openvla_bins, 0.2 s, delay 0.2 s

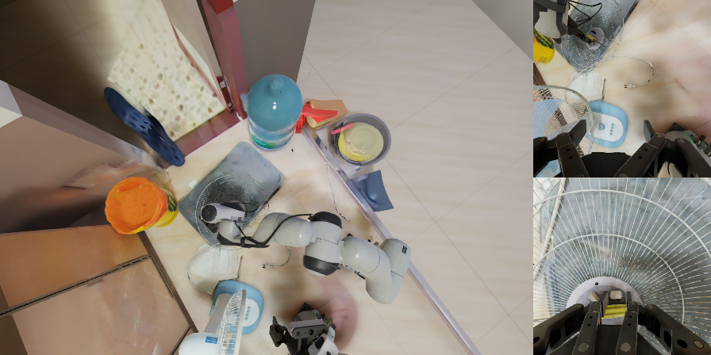R -234 209 1140, -1 17 99, -71 -69 11, 32. L 69 522 726, -27 -2 96, 96 11 27, 87. Camera 1191, 0 -17 -99

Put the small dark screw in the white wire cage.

146 111 113 125 124 137 93 128 128 128 128 128 128 254
